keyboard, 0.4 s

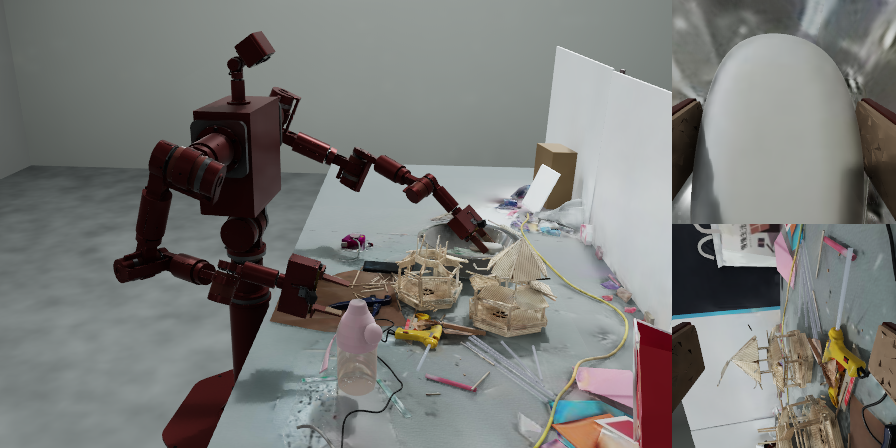R 10 694 1379, 96 23 -16, -23 97 3, 74. L 497 782 1935, 65 67 -37, -48 -1 -88, 62. Base. Head 1 55. Camera 868, 0 34 94, 100 0 0

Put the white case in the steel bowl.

L> d1 f15 z12
